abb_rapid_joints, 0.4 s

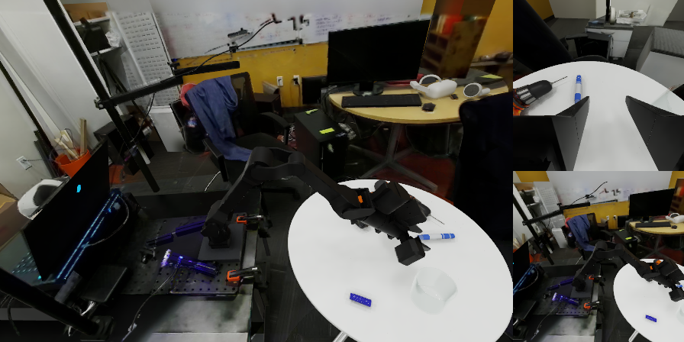R joints -5 130 81 15 2 0, 592 -61 92, 82 -11 -56, -12 -99 3, 53. Camera 259 -464 706, -15 77 -62, 98 5 -16
MoveAbsJ [-5.3,130.1,81.3,14.7,2.1,-0.5], vmax, fine, tool0;
g_MoveTo 53.2;

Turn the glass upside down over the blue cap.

MoveAbsJ [-6.9,126.8,74.6,21.7,2.2,-0.7], vmax, fine, tool0;
g_MoveTo 65.8;
